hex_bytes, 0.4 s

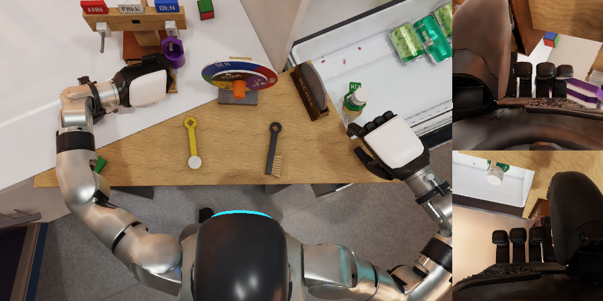R 283 801 164, -57 81 16, -48 -49 73, 31, tips -64 77 186, -70 126 191, -56 85 122, -74 95 116, -93 101 109. L -177 841 352, 9 76 65, -98 -5 20, 34, tips -25 -69 196, -26 -124 202, -29 -83 134, -49 -87 131, -70 -93 128. Camera 878, 0 98 18, 100 0 0

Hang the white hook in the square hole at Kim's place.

800800800800800800A2B8008008008008008008008008008008008008008008008327F585E80A7FA7FD919800800800800800800800800800800800800800800800
